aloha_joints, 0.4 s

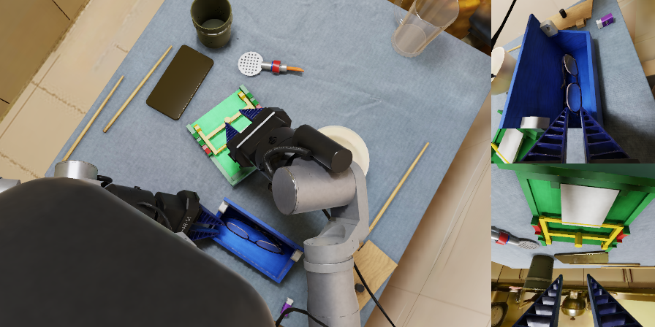R joints -21 -13 29 -99 -40 64 47, 348 75 94, 23 60 -76, -96 26 -9, 34. L joints 7 46 -55 -119 -155 -20 -38, 155 -2 52, 28 -76 -59, -90 0 -44, 19. Camera 167 -56 904, 14 9 -99, 52 -85 0
[0.118, 0.805, -0.956, -2.081, -2.701, -0.344, -0.666, 0.18, -0.362, -0.218, 0.510, -1.734, -0.697, 1.118, 0.822, 0.33]

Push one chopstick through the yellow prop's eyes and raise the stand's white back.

[0.181, 0.920, -0.908, -2.169, -2.678, -0.299, -0.694, 0.25, -0.378, -0.216, 0.581, -1.598, -0.682, 0.996, 0.942, 0.34]
